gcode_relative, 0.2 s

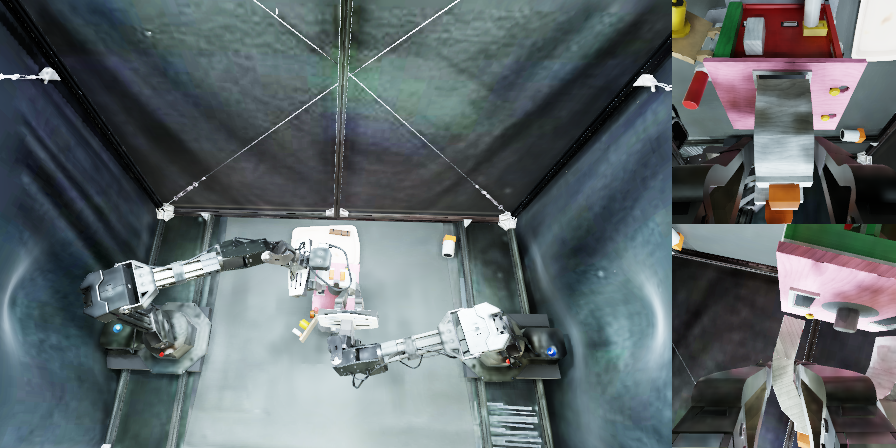R 112 -46 218, 93 -14 -33, 7 97 -23, 16. L 132 34 225, -4 -64 -77, 100 -6 0, 44. Camera -212 12 1254, 44 -1 -90, 2 -100 2

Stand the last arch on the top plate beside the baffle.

T1 G91 G1 X1.9 Y3.0 Z-4.7 A0.1 B-0.1 C-0.2 S0.0
T2 G91 G1 X-0.2 Y-3.2 Z-4.3 A0.0 B0.0 C0.0 S0.0
